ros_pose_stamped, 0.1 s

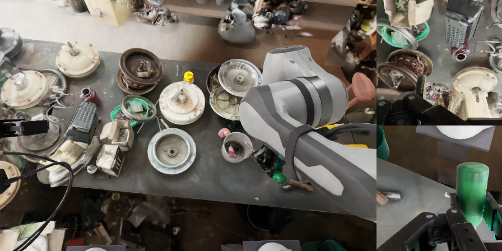R 267 -255 258, -51 -16 -85, -30 95 0, 26. L 350 362 401, 49 -1 -87, 0 100 -1, 88. Camera 131 9 859, 42 -3 -91, -2 -100 3
right_pose: {position: {x: 0.2668, y: -0.2550, z: 0.2577}, orientation: {x: 0.144, y: -0.950, z: 0.044, w: 0.275}}
right_gripper: {position: 0.0255}
left_pose: {position: {x: 0.3502, y: 0.3624, z: 0.4011}, orientation: {x: -0.002, y: 0.968, z: -0.003, w: 0.251}}
left_gripper: {position: 0.0876}

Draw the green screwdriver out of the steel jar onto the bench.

right_pose: {position: {x: 0.2794, y: -0.2742, z: 0.2359}, orientation: {x: 0.121, y: -0.967, z: 0.034, w: 0.223}}
right_gripper: {position: 0.0001}
